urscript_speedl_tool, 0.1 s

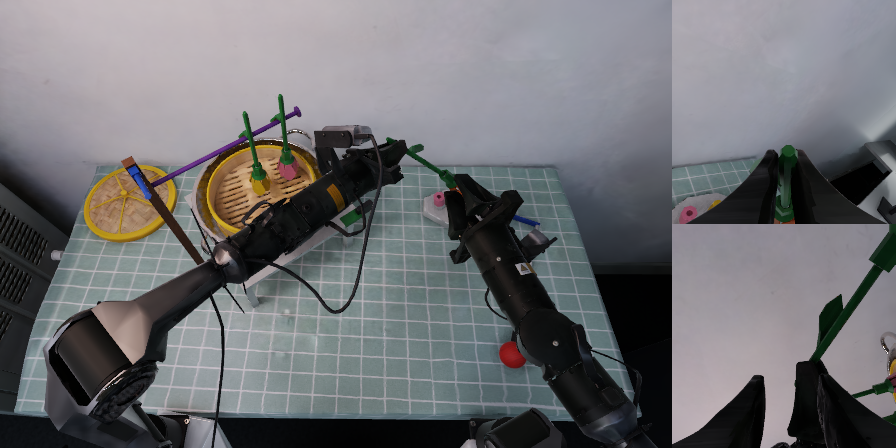R 175 472 325, -30 5 95, -24 96 -12, 27. L 92 482 414, 74 6 67, 55 -61 -57, 7. Camera 849, 0 87 50, 100 0 0

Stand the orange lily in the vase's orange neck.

speedl(in_tool([0.080, 0.074, -0.053, 0.02, 0.26, 0.02]), a=5) # right
rq_move(187) # right
speedl(in_tool([-0.044, 0.024, 0.020, -0.30, 0.05, -0.22]), a=5) # left
rq_move(255) # left
